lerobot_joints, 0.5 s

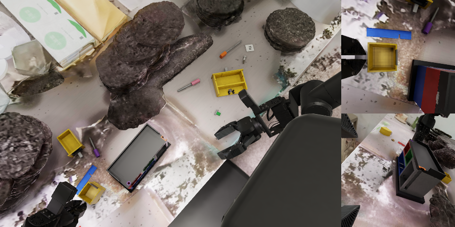R joints -4 -73 79 -107 -76 -19 21, 185 -146 97, 32 82 -47, 44 -57 -69, 107. L joints -50 66 -85 -100 22 31 -37, 368 291 67, 6 -30 -95, -97 -23 2, 8. Camera 178 68 946, 22 -23 -95, -72 -69 0
{"right_j1.pos": -4.0, "right_j2.pos": -73.0, "right_j3.pos": 78.8, "right_j4.pos": -107.4, "right_j5.pos": -75.8, "right_j6.pos": -18.6, "right_j7.pos": 20.7, "right_grip.pos": 99, "left_j1.pos": -50.2, "left_j2.pos": 65.6, "left_j3.pos": -84.5, "left_j4.pos": -99.6, "left_j5.pos": 21.8, "left_j6.pos": 30.8, "left_j7.pos": -37.3, "left_grip.pos": 7}

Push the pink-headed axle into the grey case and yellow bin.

{"right_j1.pos": -4.0, "right_j2.pos": -73.0, "right_j3.pos": 78.8, "right_j4.pos": -107.4, "right_j5.pos": -75.8, "right_j6.pos": -18.6, "right_j7.pos": 20.7, "right_grip.pos": 100, "left_j1.pos": -58.6, "left_j2.pos": 74.7, "left_j3.pos": -76.1, "left_j4.pos": -120.9, "left_j5.pos": 35.4, "left_j6.pos": 55.4, "left_j7.pos": -36.6, "left_grip.pos": 0}
